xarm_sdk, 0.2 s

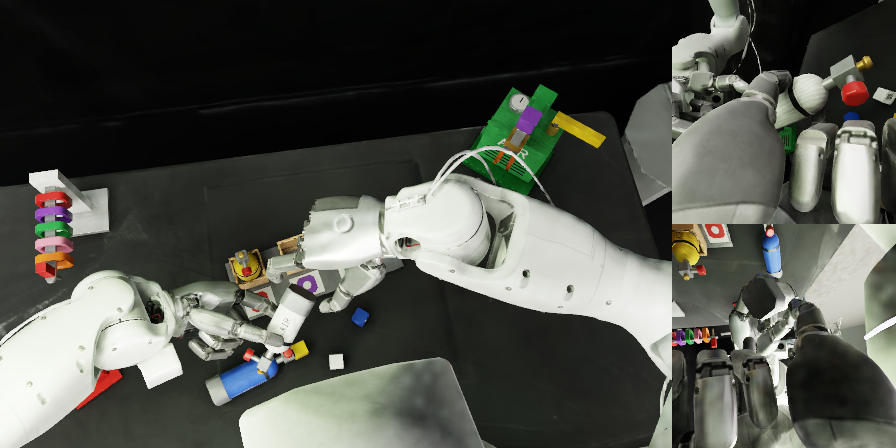R 358 29 252, -13 37 -92, -63 -75 -20, 58, tips -60 -61 202, -56 -129 201, -27 -76 100, -7 -79 93, 14 -82 85. L 312 79 188, -61 -78 -13, 41 -16 -90, 37, tips -48 72 196, -47 120 197, -26 77 98, -6 78 94, 16 80 88. Camera 170 25 1028, 32 -6 -94, -18 -98 0
right.set_servo_cartesian([358.5, 29.4, 252.4, -167.5, 19.5, -36.2])
right.set_gripper_position(515)
right.move_thumb(-59.5, -60.7, 202.0)
right.move_index(-56.1, -129.1, 201.1)
right.move_middle(-27.4, -76.1, 99.8)
right.move_ring(-7.0, -78.7, 92.6)
right.move_little(13.9, -82.0, 84.5)
left.set_servo_cartesian([312.4, 78.8, 188.3, -98.5, 24.8, 138.7])
left.set_gripper_position(321)
left.move_thumb(-48.0, 72.5, 196.4)
left.move_index(-47.2, 119.9, 197.1)
left.move_middle(-25.8, 77.2, 98.5)
left.move_ring(-5.5, 78.3, 94.0)
left.move_little(15.9, 80.4, 88.2)

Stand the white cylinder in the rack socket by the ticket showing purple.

right.set_servo_cartesian([358.6, 29.4, 252.4, -167.5, 19.4, -36.1])
right.set_gripper_position(541)
right.move_thumb(-59.5, -60.8, 202.0)
right.move_index(-56.1, -129.0, 201.1)
right.move_little(13.9, -81.9, 84.6)
left.set_servo_cartesian([311.7, 75.9, 189.2, -86.1, 21.5, 150.7])
left.set_gripper_position(0)
left.move_thumb(-48.1, 72.3, 196.4)
